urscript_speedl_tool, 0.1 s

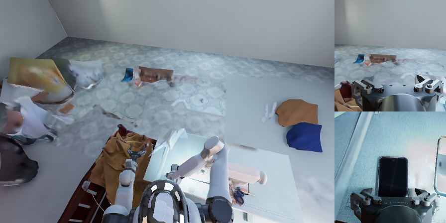R 32 1314 376, 5 94 34, 100 -3 -8, 102. L -267 1125 564, 9 28 96, 100 -1 -9, 102. Camera 1329, -2 78 63, 100 3 0

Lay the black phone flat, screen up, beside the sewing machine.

speedl(in_tool([-0.008, 0.000, 0.016, 0.00, 0.00, 0.00]), a=5) # right
rq_move(0) # right
speedl(in_tool([0.000, 0.000, 0.000, 0.00, 0.00, 0.00]), a=5) # left
rq_move(0) # left
